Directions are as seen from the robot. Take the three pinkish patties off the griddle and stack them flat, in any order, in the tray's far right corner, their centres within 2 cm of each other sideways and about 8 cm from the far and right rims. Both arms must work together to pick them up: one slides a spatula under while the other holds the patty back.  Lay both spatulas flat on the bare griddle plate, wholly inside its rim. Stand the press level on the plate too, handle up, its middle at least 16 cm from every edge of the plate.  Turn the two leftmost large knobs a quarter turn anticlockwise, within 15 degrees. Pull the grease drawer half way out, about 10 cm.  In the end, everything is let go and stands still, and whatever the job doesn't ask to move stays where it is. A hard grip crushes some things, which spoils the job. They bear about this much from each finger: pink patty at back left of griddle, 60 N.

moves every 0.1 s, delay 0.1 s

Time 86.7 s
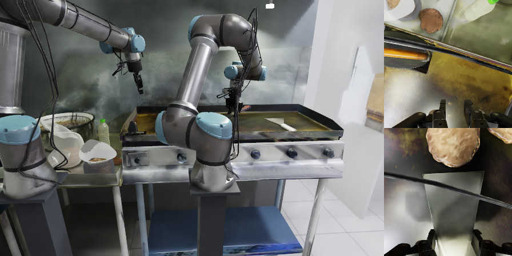C521 R564609590495600497453500588054 L433567564512598514464492593029

L600545518501494495500
L624560513500493493500
L595547507500494495500
L615561501499493493500
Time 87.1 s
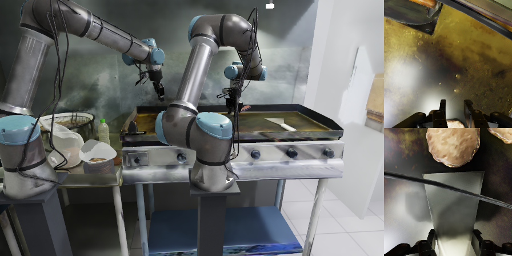C521 R564609590495600497453500588054 L460579569516598515458493591029

L625570494499493493500
L602558493499494494500
L604563487499494494500
L596561482498495494500
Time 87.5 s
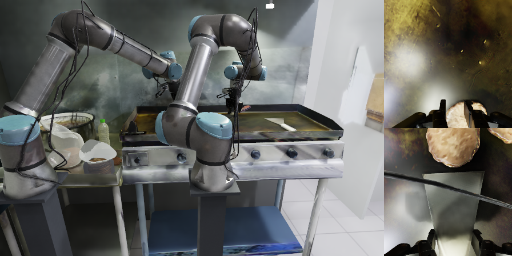C521 R564609590495600497453500588054 L490596568521597515453496588029

L587557480498495494500
L570546482498496495500
L547532487499497497500
L528519492
